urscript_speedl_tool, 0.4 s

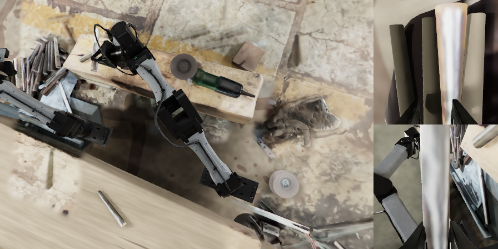R -412 736 335, -96 26 -1, 26 96 -3, 21. L -991 965 390, -26 96 15, 96 24 10, 29. Camera 872, -10 99 12, 99 10 0

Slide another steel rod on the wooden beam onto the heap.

speedl(in_tool([0.000, -0.001, 0.000, 0.00, 0.00, -0.01]), a=5) # right
rq_move(255) # right
speedl(in_tool([0.010, 0.017, -0.152, -0.06, 0.01, 0.01]), a=5) # left
rq_move(141) # left
